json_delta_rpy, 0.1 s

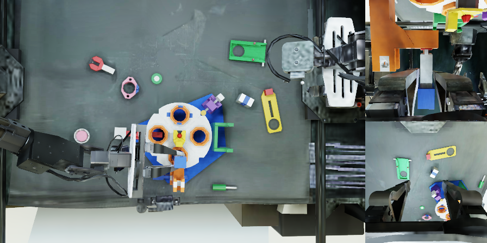R -6 -292 242, 0 10 -100, -100 1 0, 57. L -186 -23 182, -4 -97 -25, 100 -4 -1, 18. Camera -122 0 852, 3 -6 -100, 0 -100 6

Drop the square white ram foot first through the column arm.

{"right": {"grip": 0.91}, "left": {"position": {"x": 0.0, "y": -0.2, "z": -3.4}, "grip": 0.00}}
